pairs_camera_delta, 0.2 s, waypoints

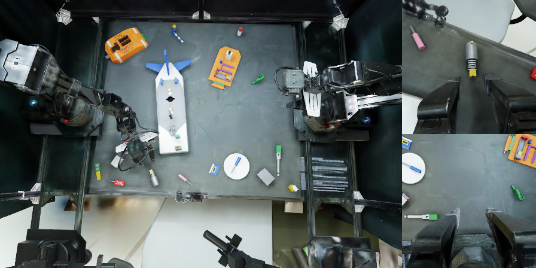R 255 -105 748, -47 15 87, 2 -98 18, 33. L -196 109 907, 29 85 45, -91 38 -14, 29. Camera 963, 0 -18 -98

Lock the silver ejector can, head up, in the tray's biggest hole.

R: rotation rx=+0.0 ry=-0.1 rz=+0.1 grip=+1 | L: position x=-1 y=+14 z=+14 rotation rx=+0.5 ry=+0.8 rz=+0.7 grip=-1
